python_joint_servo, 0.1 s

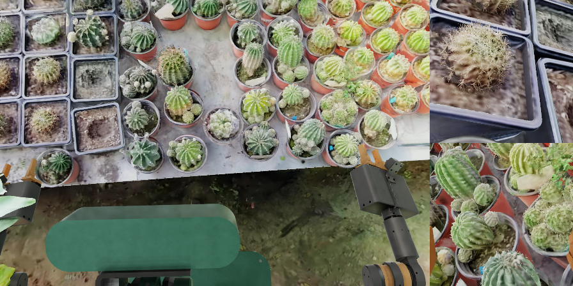R joints 112 -99 78 129 -16 -39 -145, 350 -419 305, 92 2 -40, -19 -85 -49, 40. L joints -87 -98 105 -139 22 24 -23, 345 424 241, 92 -1 -38, 10 -95 28, 72. Camera 222 -56 1101, 19 -1 -98, -2 -100 0
right.servo_j([1.947, -1.724, 1.368, 2.253, -0.284, -0.688, -2.530])
right.gripper.move(0.040)
left.servo_j([-1.512, -1.716, 1.831, -2.431, 0.383, 0.418, -0.407])
left.gripper.move(0.072)

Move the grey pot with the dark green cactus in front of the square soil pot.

right.servo_j([1.986, -1.767, 1.337, 2.382, -0.168, -0.925, -2.339])
right.gripper.move(0.017)
left.servo_j([-1.515, -1.723, 1.837, -2.429, 0.388, 0.419, -0.404])
